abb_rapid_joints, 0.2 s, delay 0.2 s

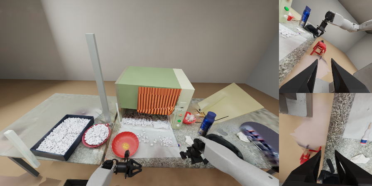R joints -26 -51 51 85 29 -18 71, 520 -333 106, -1 1 -100, 99 13 -1, 39. L joints 1 20 -19 -75 27 15 78, 443 49 152, 0 -100 -1, -82 0 58, 37. Torso joints -158. Base. Camera 152 60 912, 85 1 -53, 2 -100 2
T_ROB_R: MoveAbsJ [-26.2,-50.6,51.0,85.4,28.8,-18.0,71.2], vmax, fine, tool0;
T_ROB_R: g_MoveTo 39.2;
T_ROB_L: MoveAbsJ [0.9,19.8,-18.7,-75.0,26.8,14.6,78.0], vmax, fine, tool0;
T_ROB_L: g_MoveTo 37.5;
Set_torso [-157.8];
Set_base [0.0,0.0,0.0];

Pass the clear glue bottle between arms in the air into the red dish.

T_ROB_R: g_MoveTo 39.5;
T_ROB_L: g_MoveTo 37.9;
Set_base [19.1,4.5,0.0];
